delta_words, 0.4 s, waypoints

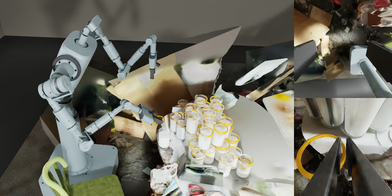R 92 1277 1578, 79 60 12, 16 -1 -99, 8. L 45 1164 2031, -1 100 -3, -12 -3 -99, 88. Camera 1325, 0 56 83, 100 0 0

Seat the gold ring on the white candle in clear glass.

R up 111 near 64 tipnear 5 cw 2 close 5 L right 0 tipaway 0
